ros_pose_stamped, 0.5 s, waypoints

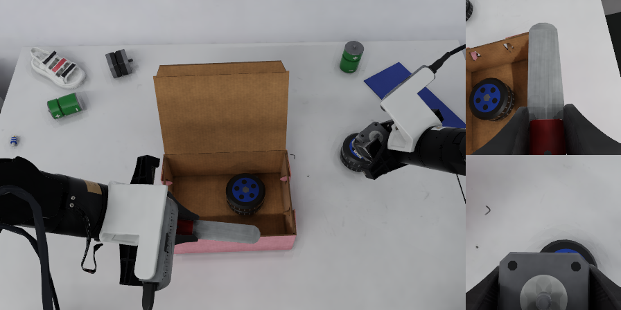R 358 -210 128, 56 34 -75, 62 -77 12, 43. L 182 73 210, 12 -66 -74, -97 7 -22, 20. Camera 5 1 706, 49 2 -87, 1 -100 -2
right_pose: {position: {x: 0.3577, y: -0.2102, z: 0.1284}, orientation: {x: -0.876, y: -0.330, z: -0.345, w: 0.064}}
right_gripper: {position: 0.0427}
left_pose: {position: {x: 0.1825, y: 0.0734, z: 0.2095}, orientation: {x: 0.609, y: -0.706, z: 0.311, w: 0.183}}
left_gripper: {position: 0.0196}

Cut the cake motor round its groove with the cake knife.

right_pose: {position: {x: 0.2913, y: -0.1635, z: 0.1349}, orientation: {x: -0.819, y: -0.447, z: -0.336, w: 0.129}}
right_gripper: {position: 0.0000}
left_pose: {position: {x: 0.1685, y: 0.0678, z: 0.2127}, orientation: {x: 0.605, y: -0.704, z: 0.303, w: 0.217}}
left_gripper: {position: 0.0000}
